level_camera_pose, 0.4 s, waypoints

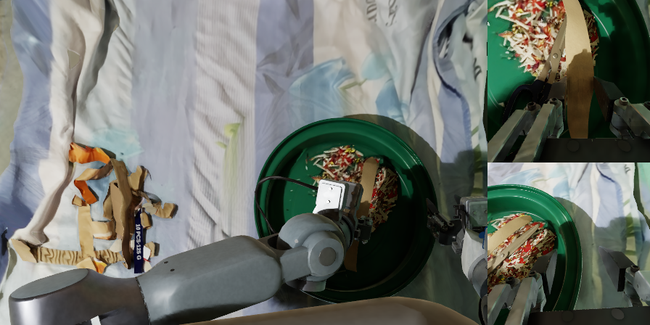R 367 1091 254, -9 70 70, 99 0 12, 52. L 212 1113 226, 40 86 32, 91 -31 -28, 31. Camera 1201, 0 96 29, 100 0 0
R592773313491570570599500512052 L553778307540586532591469472031

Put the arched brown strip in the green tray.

R592773314492571570599500512052 L554783306540586532591469472000
